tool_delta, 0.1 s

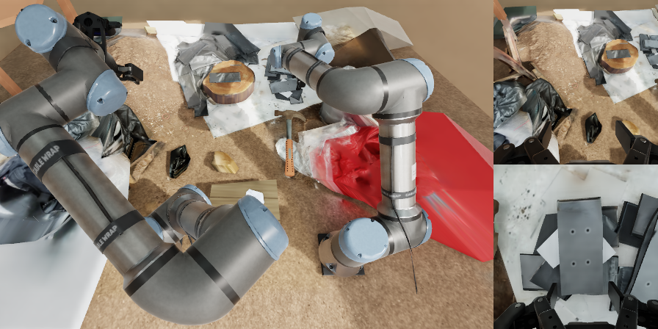R 249 972 953, 0 100 0, -17 0 99, 73. L -326 586 572, 2 88 48, 100 -2 -1, 88. Camera 1002, 2 88 48, 100 -2 0

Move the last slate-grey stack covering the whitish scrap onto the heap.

R499498500500500500499
